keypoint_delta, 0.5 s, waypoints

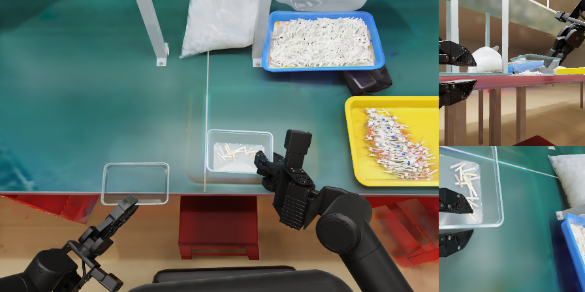R 114 810 267, -13 76 63, 98 21 -5, 27. L -246 842 154, 65 0 76, 0 100 0, 24. Camera 847, -2 94 35, 100 2 0

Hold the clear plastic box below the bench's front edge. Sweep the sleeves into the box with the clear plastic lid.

R504480484488498502511503501 L496500482500518499500482499
